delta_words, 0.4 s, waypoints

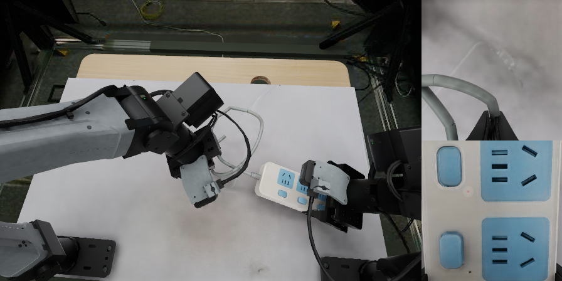R 195 516 82, -50 86 14, 30 2 95, 70. L -17 500 147, 38 92 -5, -87 34 -36, 6. Camera 558, -3 93 38, 100 3 0

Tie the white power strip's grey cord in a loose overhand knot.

R right 7 down 11 away 1 tipnear 2 cw 2 tipright 7 close 15 L left 16 down 24 away 5 tipaway 16 cw 2 tipleft 7 close 6
